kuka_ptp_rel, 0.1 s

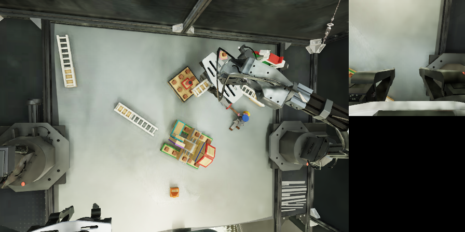R joints -30 25 -8 -1 74 112, 228 -62 94, -1 -1 -100, 76 65 -1, 31. L joints -32 -30 35 -1 85 60, -98 295 199, -5 -2 -100, -2 100 -2, 42. Camera 144 198 711, -3 -24 -97, 1 -97 24

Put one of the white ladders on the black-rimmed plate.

R: PTP_REL {A1 -0.07, A2 0.12, A3 0.08, A4 0.00, A5 -0.21, A6 -0.06}
R: GRIP(0.0)
L: GRIP(42.5)
